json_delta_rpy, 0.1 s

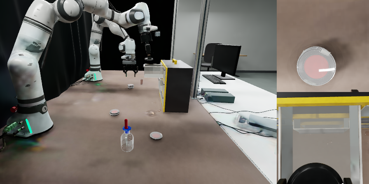R 596 -93 338, 19 0 -98, -1 -100 0, 62. L 428 260 117, 0 0 -100, -100 4 0, 81. Camera 557 -1227 462, -3 95 -32, 100 4 1

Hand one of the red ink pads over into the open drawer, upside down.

{"right": {"position": {"x": 2.3, "y": -1.2, "z": -5.9}, "rotation": {"roll": -0.1, "pitch": 0.0, "yaw": -0.1}, "grip": 0.24}, "left": {"position": {"x": 0.4, "y": -1.7, "z": -7.4}}}
